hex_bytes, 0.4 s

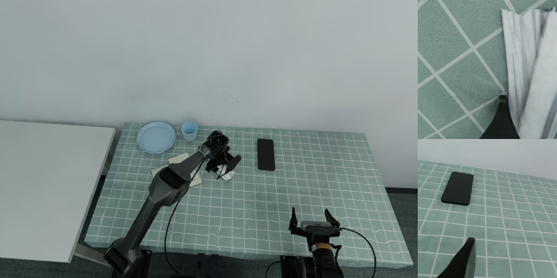R 368 804 241, 13 31 94, 98 -16 -8, 100. L 67 951 487, 5 100 0, -63 3 -77, 48. Camera 964, 2 83 56, 100 -3 0

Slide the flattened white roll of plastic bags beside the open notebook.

8008008008008008000006F882C7FC7ED7E9A028CD
